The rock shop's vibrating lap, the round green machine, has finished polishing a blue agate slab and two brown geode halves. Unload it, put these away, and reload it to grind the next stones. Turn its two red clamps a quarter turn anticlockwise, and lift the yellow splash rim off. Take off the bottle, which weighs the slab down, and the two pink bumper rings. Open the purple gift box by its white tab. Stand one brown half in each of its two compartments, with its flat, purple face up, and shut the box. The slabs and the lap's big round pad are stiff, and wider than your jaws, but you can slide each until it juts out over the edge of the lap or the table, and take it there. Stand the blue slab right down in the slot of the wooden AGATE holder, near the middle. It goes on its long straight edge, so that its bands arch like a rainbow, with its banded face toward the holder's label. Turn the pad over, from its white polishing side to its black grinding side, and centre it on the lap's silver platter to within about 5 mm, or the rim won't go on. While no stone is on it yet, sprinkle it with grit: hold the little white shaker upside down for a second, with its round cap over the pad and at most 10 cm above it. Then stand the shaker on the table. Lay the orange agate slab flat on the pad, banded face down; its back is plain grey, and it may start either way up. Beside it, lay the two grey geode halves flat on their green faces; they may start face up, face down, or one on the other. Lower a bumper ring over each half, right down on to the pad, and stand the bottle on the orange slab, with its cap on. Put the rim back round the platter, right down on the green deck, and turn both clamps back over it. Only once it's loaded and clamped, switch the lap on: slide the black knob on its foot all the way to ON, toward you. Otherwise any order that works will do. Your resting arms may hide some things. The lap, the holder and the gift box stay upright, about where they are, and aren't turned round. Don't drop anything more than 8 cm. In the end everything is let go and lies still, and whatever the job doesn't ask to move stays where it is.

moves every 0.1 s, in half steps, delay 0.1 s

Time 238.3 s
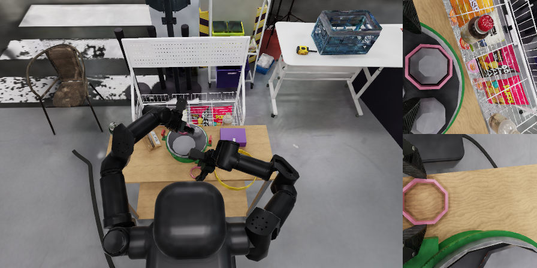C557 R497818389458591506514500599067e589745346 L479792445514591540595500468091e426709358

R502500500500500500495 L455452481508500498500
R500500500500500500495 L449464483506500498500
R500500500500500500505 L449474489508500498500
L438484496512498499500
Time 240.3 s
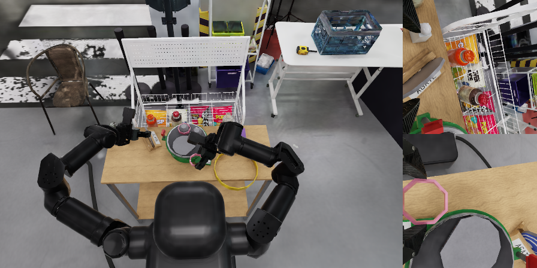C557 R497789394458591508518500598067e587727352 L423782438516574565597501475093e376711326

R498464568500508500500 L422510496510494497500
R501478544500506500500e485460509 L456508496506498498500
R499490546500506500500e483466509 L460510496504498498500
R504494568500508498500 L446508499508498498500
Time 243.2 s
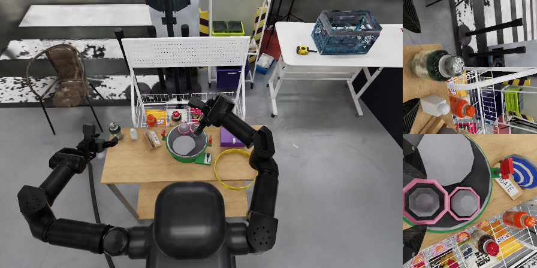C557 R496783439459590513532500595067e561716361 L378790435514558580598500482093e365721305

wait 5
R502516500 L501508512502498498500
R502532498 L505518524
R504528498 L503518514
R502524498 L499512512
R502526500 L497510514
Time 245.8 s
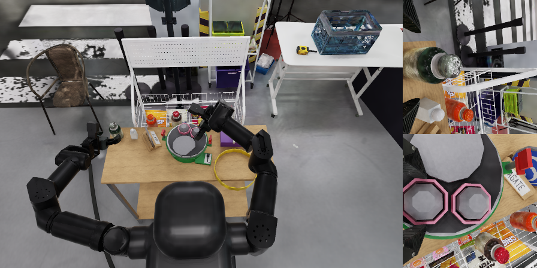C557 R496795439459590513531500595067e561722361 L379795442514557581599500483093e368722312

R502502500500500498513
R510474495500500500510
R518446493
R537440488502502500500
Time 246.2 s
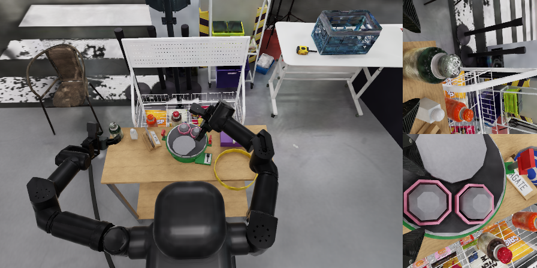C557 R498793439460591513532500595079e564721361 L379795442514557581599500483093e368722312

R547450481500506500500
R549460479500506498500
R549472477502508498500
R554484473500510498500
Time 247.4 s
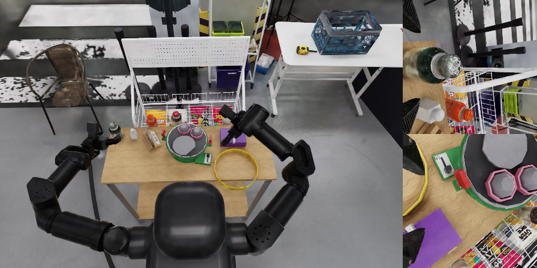C557 R536784425468592521556500583079e595719347 L379795442514557581599500483093e368722312

R560514473498512500500
R560518471498512498500
R558520473500514498500
R558524473498514498500e534498462
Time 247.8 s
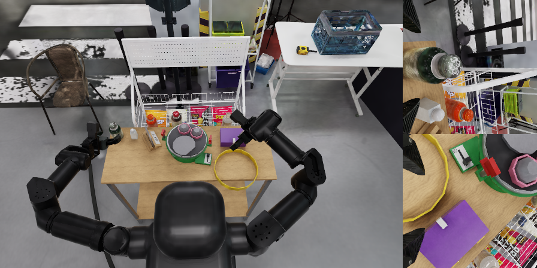C557 R550787419471593524564500577079e604721339 L379795442514557581599500483093e368722312

R556526473498512498500e532494464
R559524477500512498500 L502506508
R557528475500512498500 L503514518
R551528477498512498500 L505516520
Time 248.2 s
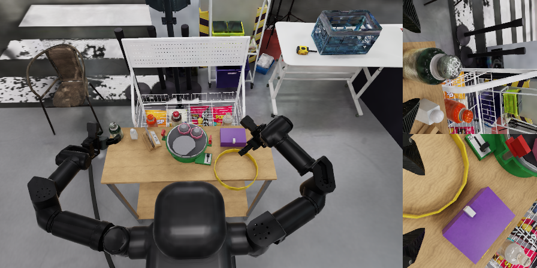C557 R563793414475593526572500570079e610722332 L379796443514557581599500483093e368722313

R529516486498506500500 L501510510
R523510489500506500500 L499508510
R525512487500506500500 L503510512
R525514487500506500500 L505510510
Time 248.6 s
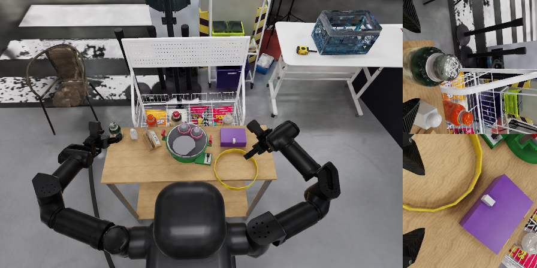C557 R570797411478594526576500565079e614723327 L379798446514557581599500483093e370723317

R517510491 L502508508
R512506493500502500500 L502506508
R510506495 L502504506
R508506494500502500500 L502504504
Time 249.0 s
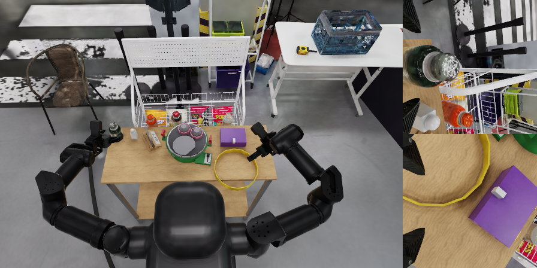C557 R575799409479594527578500562079e615723324 L380799448514557581599500483093e371723319

R508504492 L504504504
R508504494500502500500e504488492 L504504506
R508504496e504488494 L504504506
R508500500
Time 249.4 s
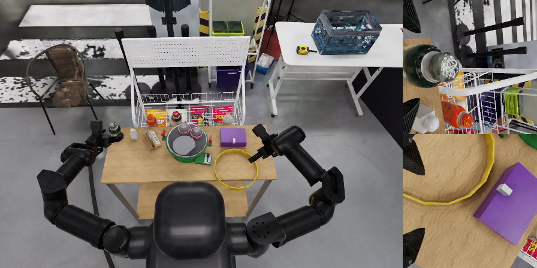C557 R577801408479594527579500561079e616722322 L380800449514557581599500483093e372724320

hold
R500496502
R500496502
hold
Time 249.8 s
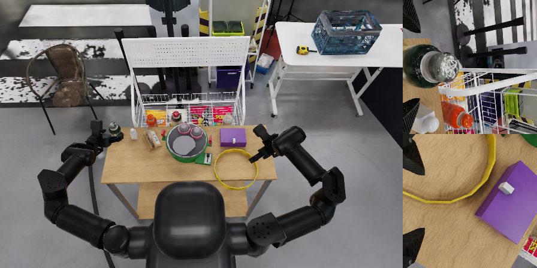C557 R577801408479594527580500561079e617722322 L380800449514557581599500483093e372724320

hold
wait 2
R500500500500502500460
R500500500500502500460
R500500500500500500460
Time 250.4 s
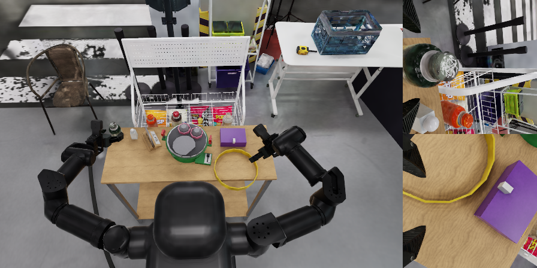C557 R577801408479594527580500560065e617722322 L380800449514557581599500483093e372724321

R500502498500500500470
R498502498500500500483
R498500500500500500491
hold
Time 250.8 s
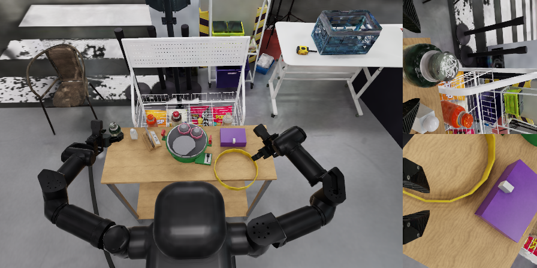C557 R578801408479594527580500560028e617722322 L380800449514557581599500483093e372724321

hold
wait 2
R494518506
R491534512500502500500
R493538510
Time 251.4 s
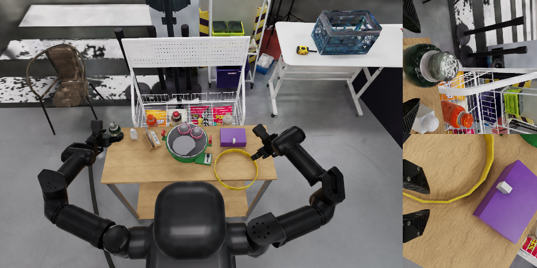C557 R576803409479594528580500560026e616722322 L380800449514557581599500483093e372724321

R498530506
R500524506
R502522506
R500520504
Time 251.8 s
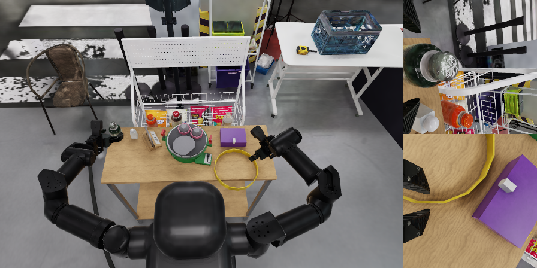C557 R575808410479594528580500560026e615724324 L380800449514557581599500483093e372724321

R500518504
R500516504
R500516506
R502514504
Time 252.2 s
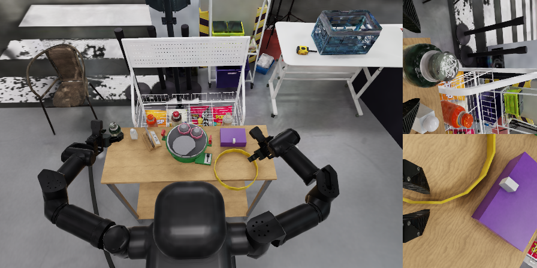C557 R574811411479594528580500560026e614726325 L380800449514557581599500483093e372724321

R504508502
R504504500
hold
hold
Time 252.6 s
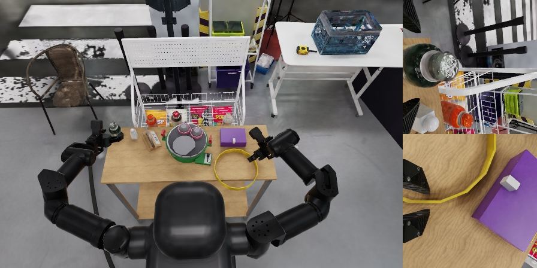C557 R575812412480594528580500560026e614726326 L380800449514557581599500483093e372724321

R502502500500502500475
R502502500500502500475
R502500500500500500483
hold
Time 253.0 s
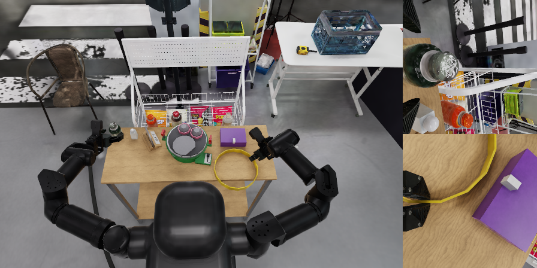C557 R575813412480594528581500559004e614726326 L380800449514557581599500483093e372724321

hold
hold
R500478500496502504498
R500454500493502510498
R498430508498500506498
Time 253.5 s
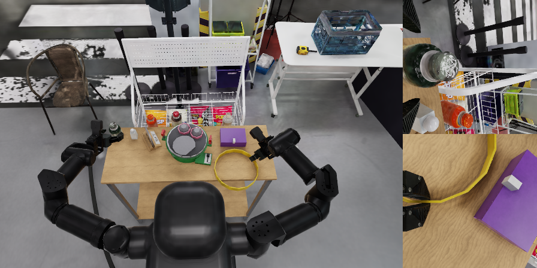C557 R575810411478594525581504559004e614725326 L380800449514557581599500483093e372724321

R502422506
R498404506
R494392504
R476392507502508502498
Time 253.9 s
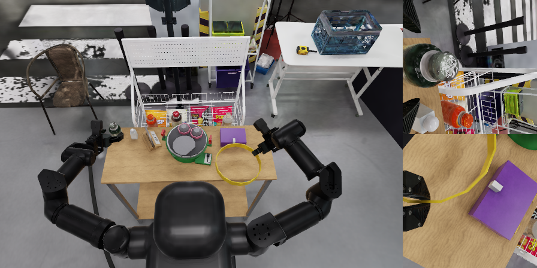C557 R576794411477594524581505558004e613720327 L380800449514557581599500483093e372724321

R457398508502516500498
R445430511502524500498
R437460512504530502498
R456486505500526502498e489476511
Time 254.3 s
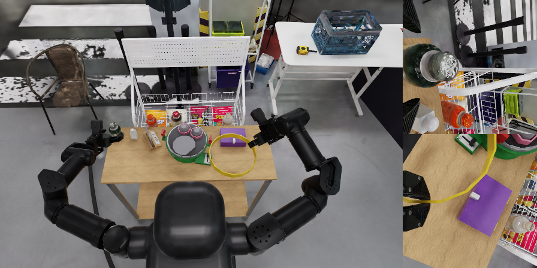C557 R567777412479594528587505548004e610715332 L380800449514557581599500483093e372724321

R450490507500530500498e492472508
R445496509500534496498
R458504500498518498498
R452504497498516498498
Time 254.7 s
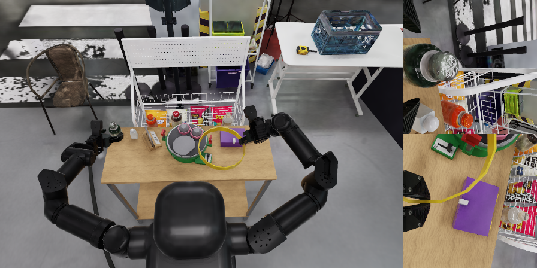C557 R556776413485594531596506528004e608712334 L380800449514557581599500483093e372724321

R440500503500530500498
R446504497500516500497
R452504497500516498497
R438500500500530500497
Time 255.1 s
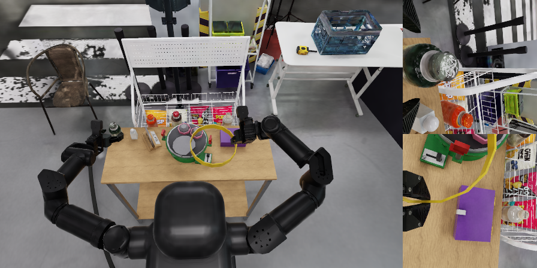C557 R547776415491594534599505511004e606712337 L380800449514557581599500483093e372724321

R444504493500516500497
R448504495500516500497
R438502502500530500497
R444504495498516500497
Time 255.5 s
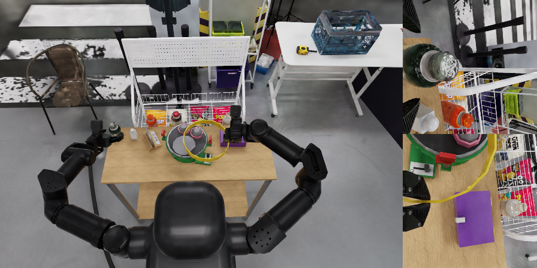C557 R537776416498594535599505491004e602713341 L380800449514557581599500483093e372724321

R448504495500516500497
R440500503500530500497
R444502495500516500497
R452500497500516500497e465484524
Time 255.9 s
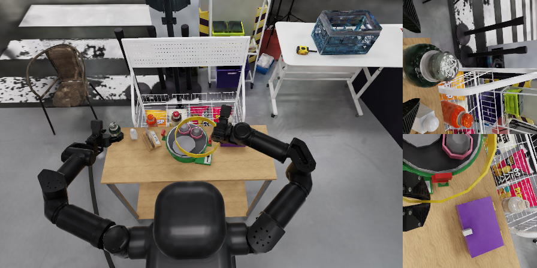C557 R526776416504594534597505475004e594713347 L380800449514557581599500483093e372724321

R454500501500522500497e456480526
R448498499502518500497
R474500499500510500497
R476500499500506500497
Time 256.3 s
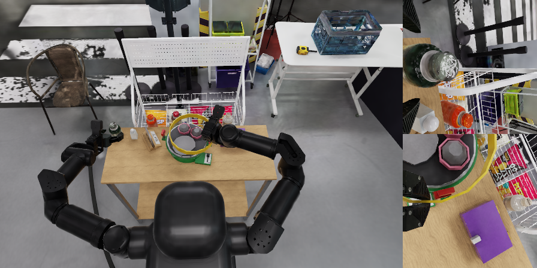C557 R517776416509594533592505461004e586711352 L380800449514557581599500483093e372724321

R476500501500510500497e471484512
R474500501500510500497e469480512
R482496505502508498497
R484498505502508500497
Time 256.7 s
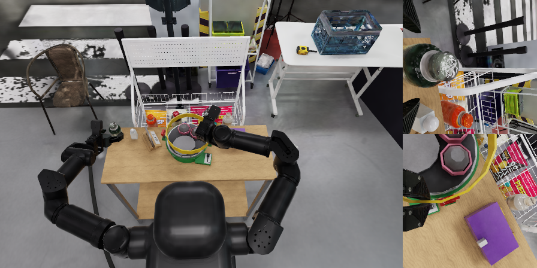C557 R513776416511594532589505455004e581709354 L380800449514557581599500483093e372724321

R484498503502508500497
R484500501500506500497
R484500501500506500497
R490500501e484486505
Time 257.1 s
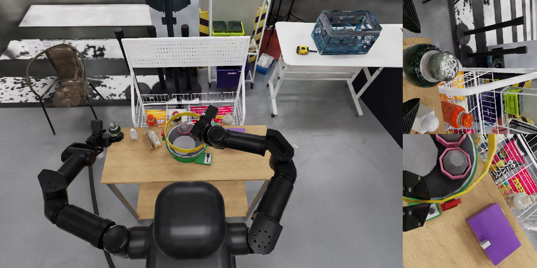C557 R510776416513594532587505450004e578709356 L380800449514557581599500483093e372724321

R494498502e490486501
R498496504
hold
hold
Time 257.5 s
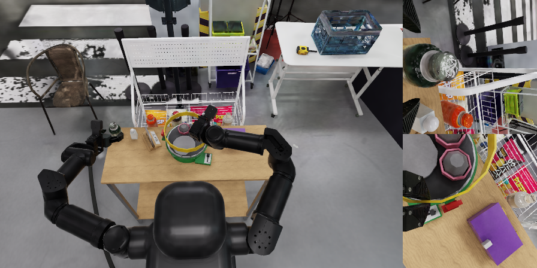C557 R509776416513594532586505449004e576708356 L380800449514557581599500483093e372724321

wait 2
R498512500496500496497
R498526498494500492497
R498540496494500494497
R500546498
R502544500
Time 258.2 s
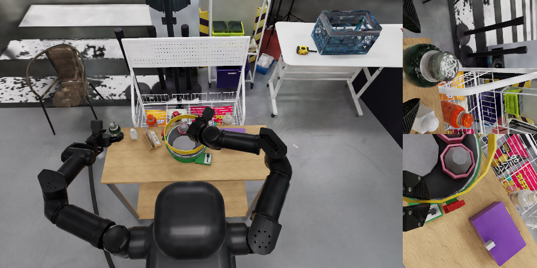C557 R508782416517594529586501449004e573709358 L380800449514557581599500483093e372724321

R500538498
R500528498
R500524498
R500520500
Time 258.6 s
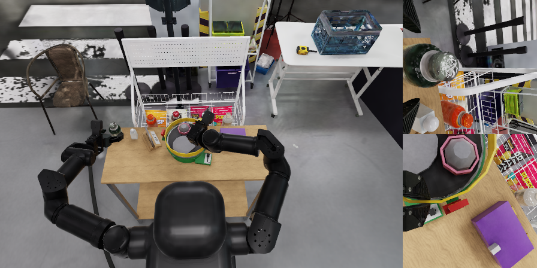C557 R508788416517594529586501449004e572712358 L380800449514557581599500483093e372724321

R500518498
R500514500
R500514498
R500514498
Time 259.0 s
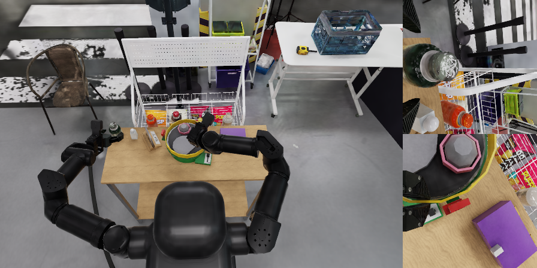C557 R508792416517594529586501449004e572714358 L380800449514557581599500483093e372724321

R500514500
R500510500
R498504500
hold
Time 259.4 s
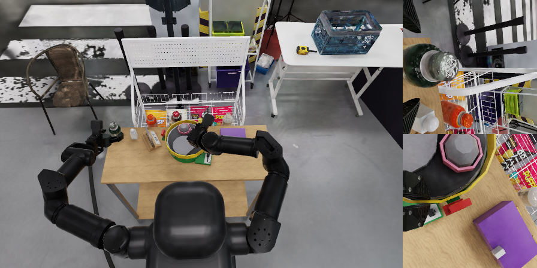C557 R508793416517594529586501449004e572714358 L380800449514557581599500483093e372724321

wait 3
R500502498500500500533 L500500500498500500462
R500502498500500500533 L500500500498500500462
R500500498500500500527 L500496500500500500468
R500500498500500500511 L498498500500500500484
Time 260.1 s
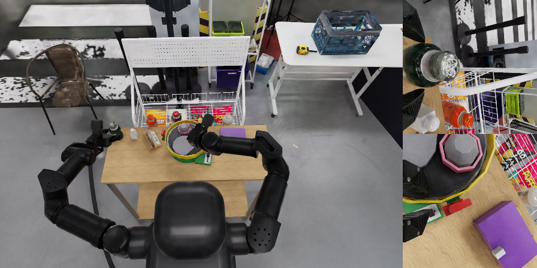C557 R508794416517594529586501449029e572715359 L380801449514557581599500483069e372724321

L500498500500500500488
L500498500500500500488
L500498500500500500488
hold
L502468500
L502438500
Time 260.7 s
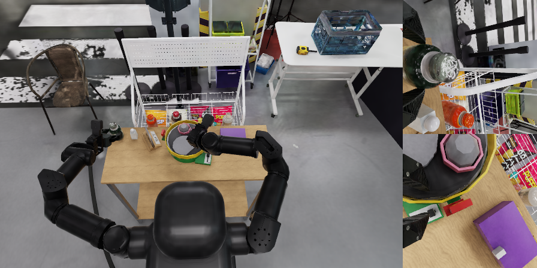C557 R508794416517594529586501449036e572715358 L380800449514558580599500483067e372723320

L502442506
R496470492 L533438488
R491440481 L560432465
R494438496500490504500 L574426468
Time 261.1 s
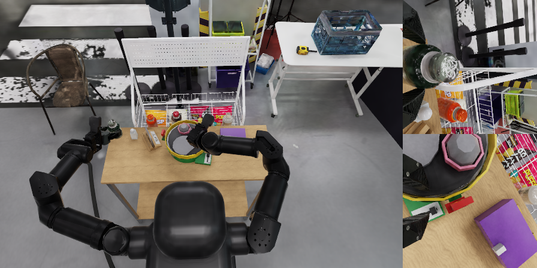C557 R508790414517594528586500448036e573713358 L383789446513559580599500484067e369719315

R506456508498482508500 L572444472
R517464517498482508500 L560460469
R513472517500488506500 L543468480
R513480519500486506500 L543466480
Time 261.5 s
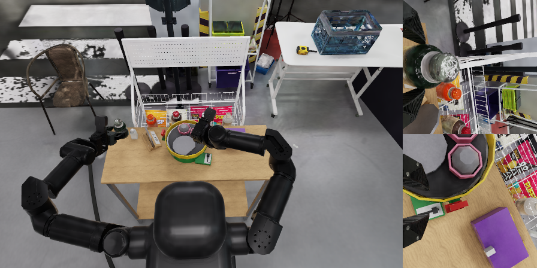C557 R509782415510595529591503459036e578709356 L395779439514558580599500483067e367717309

R517484521498480506500 L548464473
R524480527498480508500 L560456471
R517484521498488506500 L545466481
R513488517500492504500 L541470480
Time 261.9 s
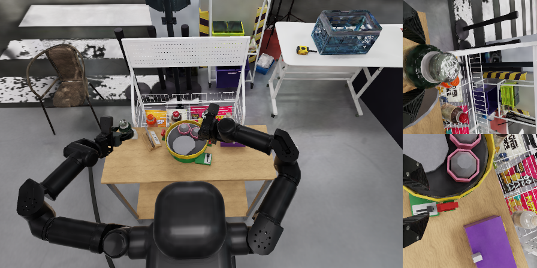C557 R512779418502596528596506472036e582708354 L405773434514558580599500483067e366716306

R507490512500490504500 L550466475
R513488515498490504500 L562458471
R509490513500494504500 L543468482
R507492512500496502500e504510500 L543474482
